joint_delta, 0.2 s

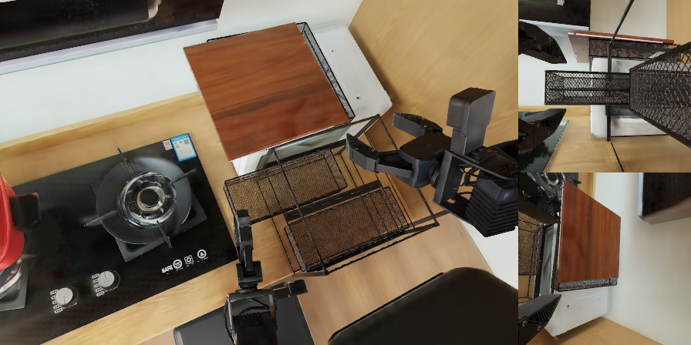R joints 6 -52 -27 -154 -125 59 -72, 377 -232 405, 80 12 -59, 15 -99 0, 103. L joints 24 7 -43 -93 -91 33 29, 338 -4 140, 98 -18 4, 3 0 -100, 73. Camera 183 124 906, 29 -25 -92, -32 -94 15

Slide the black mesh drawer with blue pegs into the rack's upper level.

L506562518461527461497501
